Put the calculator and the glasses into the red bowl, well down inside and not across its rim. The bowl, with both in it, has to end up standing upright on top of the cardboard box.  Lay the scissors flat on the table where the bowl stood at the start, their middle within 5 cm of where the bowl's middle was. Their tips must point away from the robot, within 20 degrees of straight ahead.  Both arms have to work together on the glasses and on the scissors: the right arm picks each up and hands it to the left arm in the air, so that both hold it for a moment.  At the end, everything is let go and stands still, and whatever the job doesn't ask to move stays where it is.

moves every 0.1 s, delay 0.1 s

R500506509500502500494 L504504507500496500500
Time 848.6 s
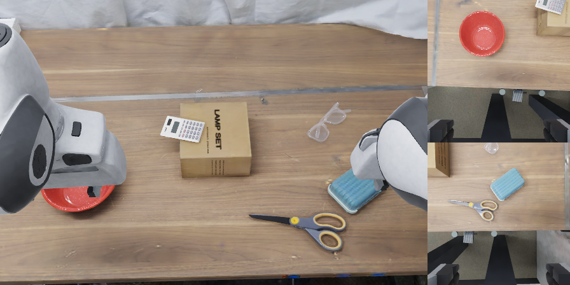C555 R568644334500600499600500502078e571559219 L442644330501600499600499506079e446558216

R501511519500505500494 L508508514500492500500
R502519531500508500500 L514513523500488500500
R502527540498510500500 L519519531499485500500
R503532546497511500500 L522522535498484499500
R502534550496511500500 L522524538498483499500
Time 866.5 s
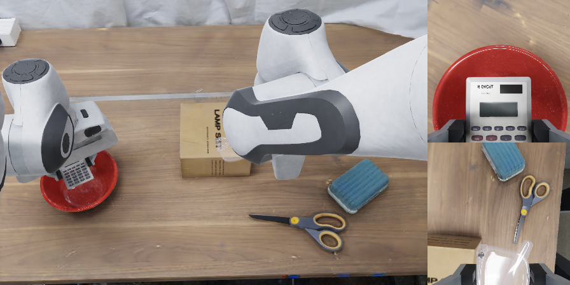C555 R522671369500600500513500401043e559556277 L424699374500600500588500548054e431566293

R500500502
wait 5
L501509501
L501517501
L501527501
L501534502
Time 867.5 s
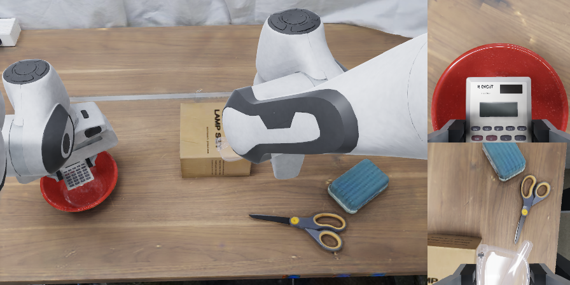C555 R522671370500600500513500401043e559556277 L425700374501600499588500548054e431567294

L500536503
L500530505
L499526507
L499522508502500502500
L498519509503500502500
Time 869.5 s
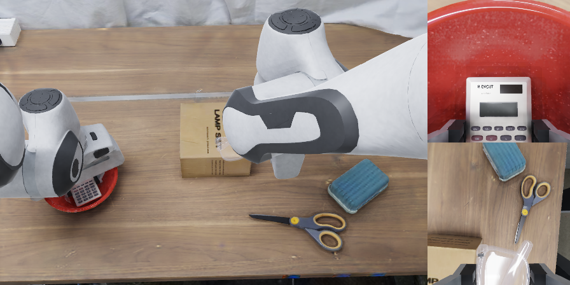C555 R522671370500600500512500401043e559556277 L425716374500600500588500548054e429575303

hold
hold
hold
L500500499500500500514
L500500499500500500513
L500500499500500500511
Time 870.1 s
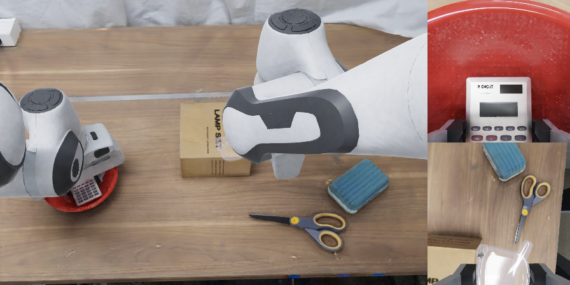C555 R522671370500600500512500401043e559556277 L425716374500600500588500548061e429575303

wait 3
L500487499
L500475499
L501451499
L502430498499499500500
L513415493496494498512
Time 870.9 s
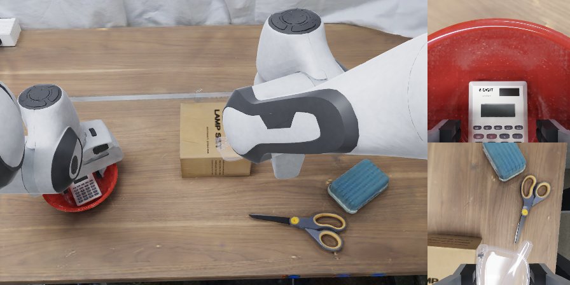C555 R522671370500600500512500401043e559556277 L425712376499600501588500548066e430573301

L513431489496494497512
L521432485494491496509
L532445480492485493500
L542451478489480491500
L549459479488478490500
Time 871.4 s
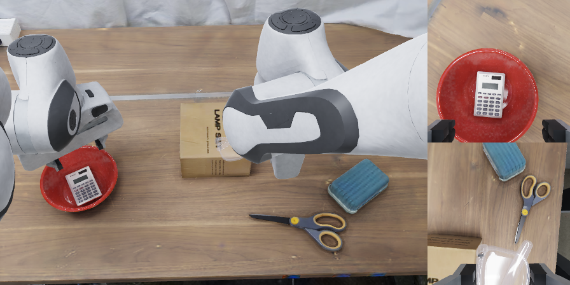C555 R522671370500600500512500401043e559556277 L430688376502600496582501558077e435563288

L552465482488477489500
L540475487491483491500
L539478488492483490500
L541479488492482489500
L534481489493485490500
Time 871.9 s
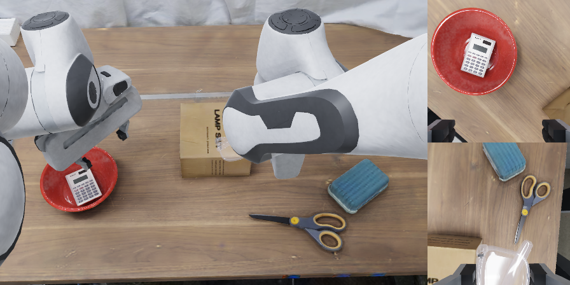C555 R522671370500600500512500401043e559556277 L447680373515598487562501578077e440560282

L538478489493484489500
L543475488493482488500
L536477489494486490500
L540475488494485489500
L544473487494482487500
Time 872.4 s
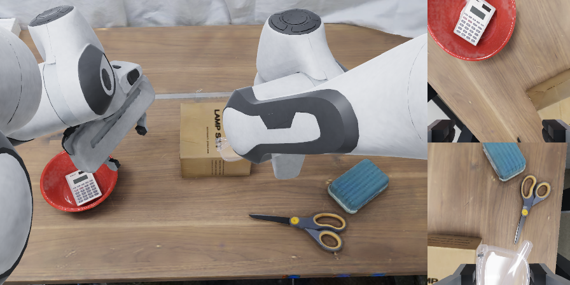C555 R522672370500600500513500401043e559556277 L459675371528595485545501589077e442559281

L537477488495486489500
L539476487496485489500
L543475485496483487500
L535478485497486489500
L538477482497485489500
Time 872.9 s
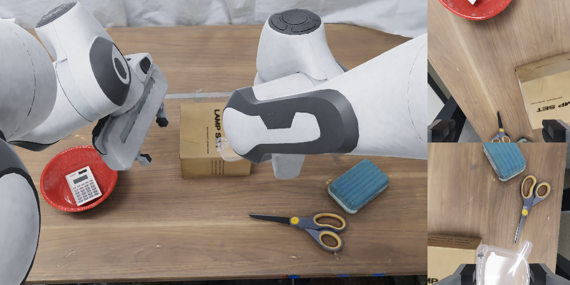C555 R522672370500600500513500401043e559556277 L471671372541590488527500596077e444558279

L541476482498482488500
L534479483499485489500
L536480483500484489500
L539481483500482489500
L533484485501485491500
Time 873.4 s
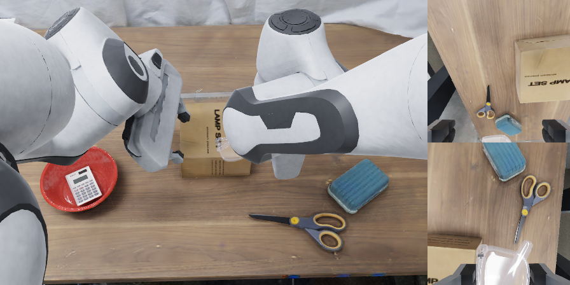C555 R522672370500600500513500401043e559556277 L484665370555584495507501600077e446556275

L537491485501487492500
L537497486501488492500
L535500488501489493500
L530506489501492495500
L524510492501495497500
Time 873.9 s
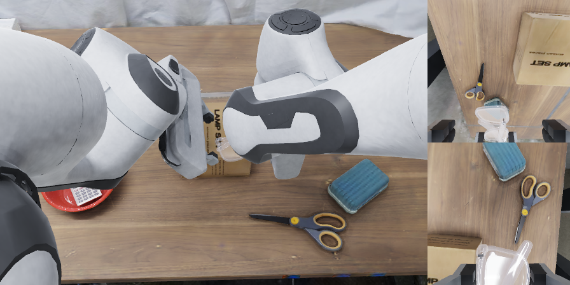C555 R522672370500600500513500401043e559556277 L497664369562579505491501600077e449556272

L520512494501497497500
L517512496500498497500
L515512497500499497500
L512507498501499497500
L512505499501500497500
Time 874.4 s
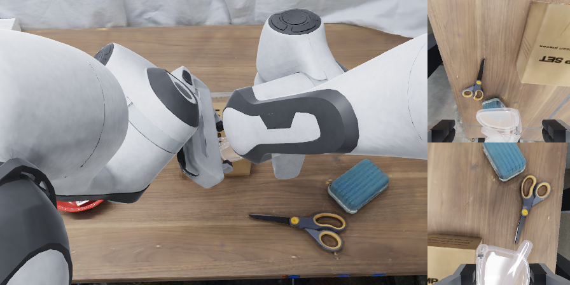C555 R522672370500600500513500401043e559556277 L502669367561579507488501599077e450556274

L513504500502500497500
L514504501502500496500
L515505501502500496500
L514505501502501496500
L512503502502501497500
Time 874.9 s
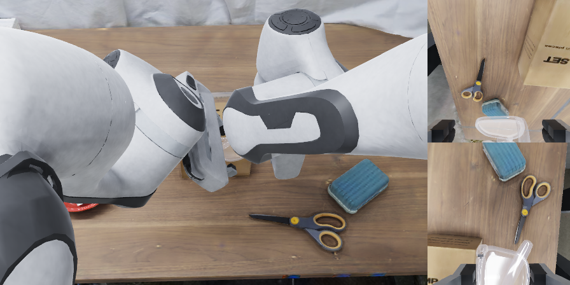C555 R522672370500600500513500401043e559556277 L504671367561579507487502599077e451557276

L511501502502501496500
L510499502502501496500
L509498501502501496500
L509497501502501497500
L509497501502501497500
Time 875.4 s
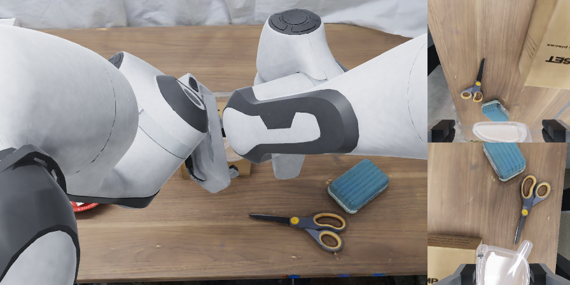C555 R522672370500600500513500401043e559556277 L504672367562579507487502599077e451558278

L507498501502501497500
L504499501
hold
hold
hold
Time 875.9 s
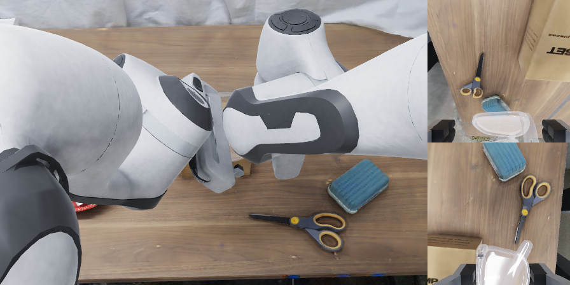C555 R522672370500600500513500401043e559556277 L507671367564577507488500599077e451558278

hold
hold
hold
hold
hold
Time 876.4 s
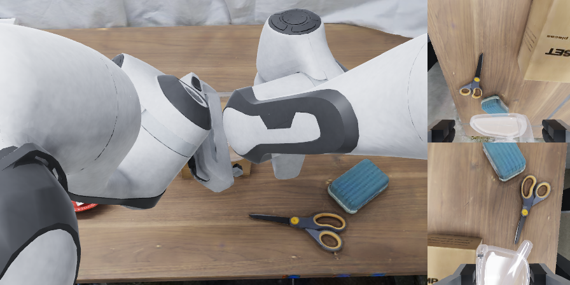C555 R522672370500600500513500401043e559556277 L506671368564577508488500599077e451558278

L501500499500500500494
L500500499500500500494
L500500499500500500489
L500500500500500500489
L500500500500500500489
L500500500500500500489
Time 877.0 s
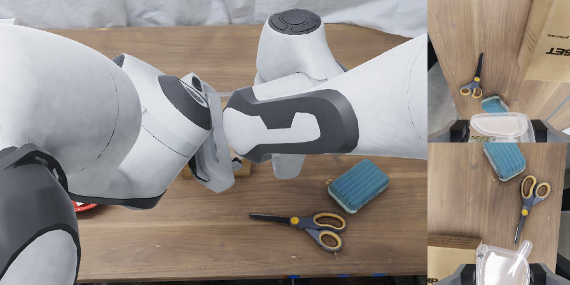C555 R522672370500600500513500401043e559556277 L506671368564577508488500599051e451558278

L500500500500500500494
L500500500500500500489
L500500499500500500489
L500500499500500500494
L500500499500500500494
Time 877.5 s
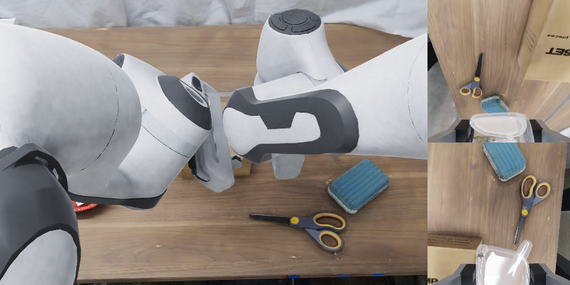C555 R522672370500600500513500401043e559556277 L506671368564577508488500599044e451558278

L500500499500500500494
L500500499500500500504
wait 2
R500500500500500500525
R499500500500500500525
R499500500500500500517
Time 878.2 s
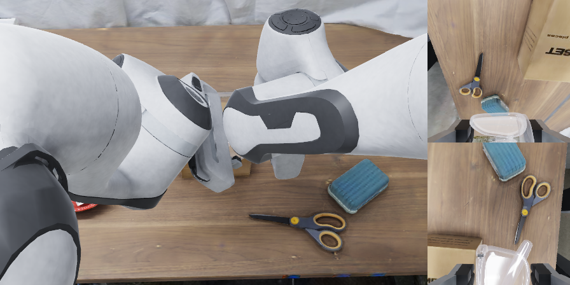C555 R522672370500600500513500401069e559556277 L506671368564576508488500599044e451558278

hold
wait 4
R503499500
R507498501
R514496501 L488500498
R520494502 L475500497
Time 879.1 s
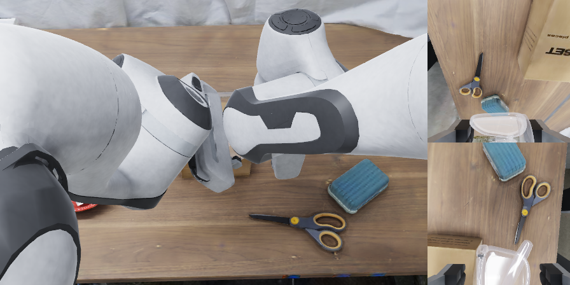C555 R523672370500600500513500401066e559556277 L506671368564577508488500599044e451558278

R525493501 L461500497
R527492500 L450499497
R526491497 L445497495
R520492495 L458494494499500501500
R519495492499501500494 L459494494
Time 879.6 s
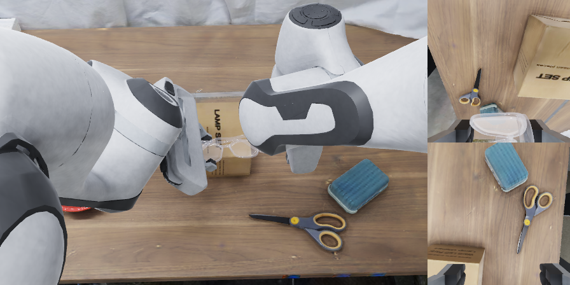C555 R530671372500600501512500401066e561556277 L493674368564576509486500599044e448558278

R520499490499502500494 L459496494
R522502488499503500489 L453498495500503502500
R520501490500503500494 L459499495499503502500
R516505488500503501492 L457501496499503502500
R513508487501504501500 L456503498499503502500
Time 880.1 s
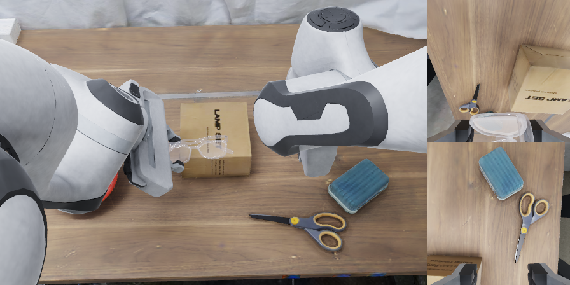C555 R536672371501600499509499400046e562556276 L479676368563577510485499599044e445557277

R511512485501505501500 L453505500499503502500
R508510486500504501500 L461505500499502501500
R506511486500506500500 L460508501498502501500
R503512487500507501500 L459511502498503501500
R502515487501508501500 L454513504497503501500
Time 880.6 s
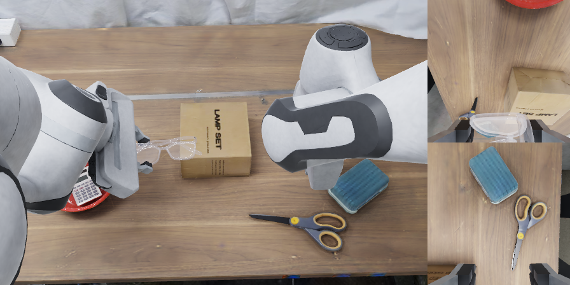C555 R539677367501600500506500400048e562556276 L464677369562578511485498599044e442557277

R502513488500506501500 L461511505497503500500
R501515488500507500500 L460511509498503500500
R500517489500507500500 L458512511498503500500
R499519489500508500500 L454513512498503500500
R498518491500506500500 L461511510498503500500
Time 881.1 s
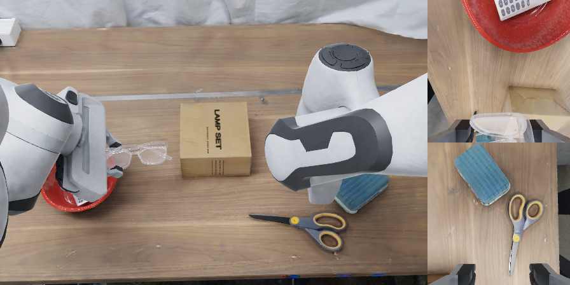C555 R540682363500600500500500400048e562556276 L450681369561578511485498599044e437559281

R497519492499506500500 L459512510498503500500
R496520492499506500500 L458513510498503500500
R496522492499507500500 L453513511497503500500
R495519493499506501500 L460511509497503500500
R495520493499506501500 L459515509497503500500
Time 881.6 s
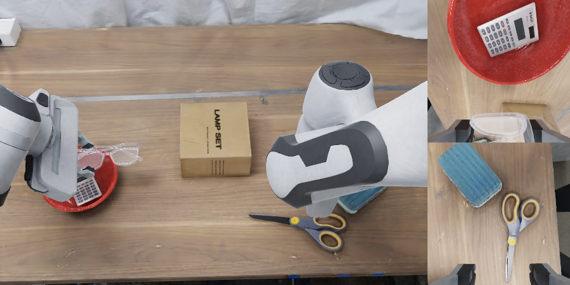C555 R541687359501600501495501400048e562556278 L434686372561579510485498599044e431563286

R495520493499506501500 L459519509498503500500
R495520493500506500500 L459521509498503500500
R495520492500507500500 L463528508498503500500
R495520492499506500500 L469532506497503500500
R495518493499506500500 L477530505497503500500
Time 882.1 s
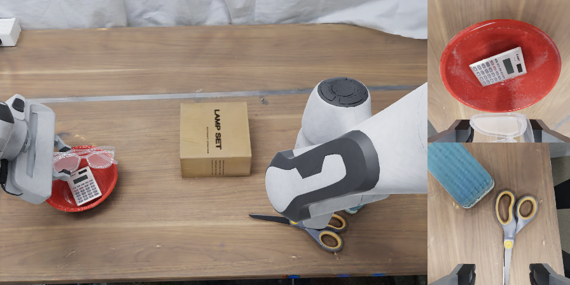C555 R541692357501600501490501400048e560557280 L422693373561579511485498599044e425567292

R495515495499505501500e487505509 L484529504497503500500
R495513496499505501500e487505508 L488525504498503501500
R496512497500503500500 L490521504498502501500
R498511498 L490518504
R500510499 L490514504
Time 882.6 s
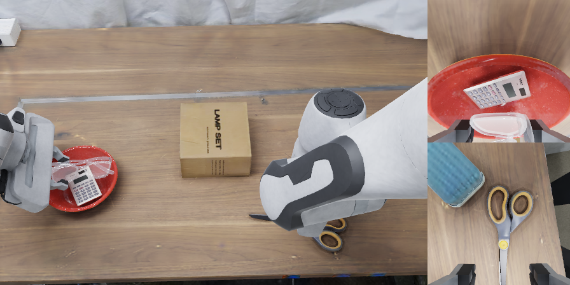C555 R539695355500600500487500401048e558558281 L420702373562578509486500599044e422573297

R501509499499503500500 L490512504
R501509500499503500500 L491512504
R501509500 L491512504
R501509499 L491512503
R500509499 L492511504
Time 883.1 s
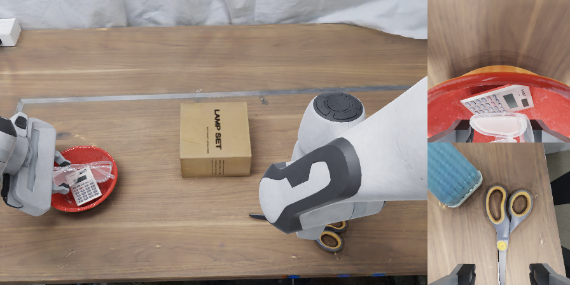C555 R539696354500600500486500401048e557558282 L420706373562578508487500599044e421575300

R500508500e488504505 L492508504
R500507500e489504505 L492505504
R499507501 L492503504
R499507501 L493503504
R501506501 L493503503
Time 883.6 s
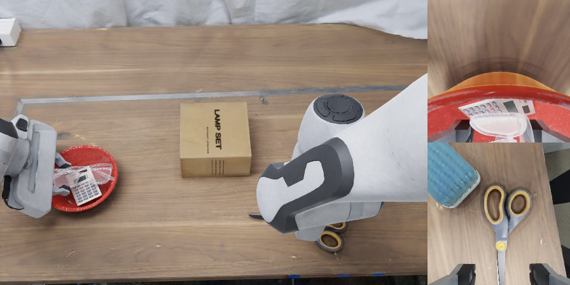C555 R539697354500600500485500401048e556558282 L419707374562578508487500599044e420576301

R502505502 L495503502
R501502503 L496502500
R499500503 L498501499
R498498503
R498498503
